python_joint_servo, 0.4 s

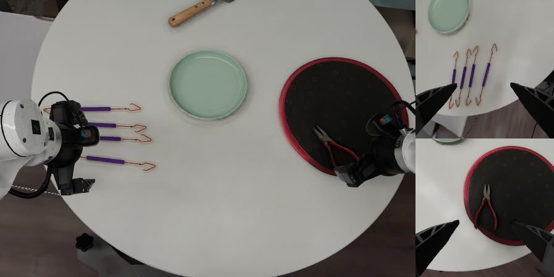R joints -83 -33 80 -94 4 56 58, 420 -350 68, 27 20 -94, 59 -80 0, 108. L joints 63 -39 -54 -106 19 41 -73, 419 196 103, 23 -22 -95, -97 -14 -20, 108. Camera 148 0 865, 36 -5 -93, -2 -100 5
right.servo_j([-1.448, -0.570, 1.393, -1.643, 0.064, 0.983, 1.014])
right.gripper.move(0.108)
left.servo_j([1.095, -0.682, -0.936, -1.856, 0.336, 0.721, -1.281])
left.gripper.move(0.108)

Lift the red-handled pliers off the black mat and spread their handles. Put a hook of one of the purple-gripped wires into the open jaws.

right.servo_j([-1.446, -0.569, 1.392, -1.642, 0.064, 0.984, 1.015])
left.servo_j([0.824, -0.763, -0.643, -1.687, 0.394, 0.668, -1.401])
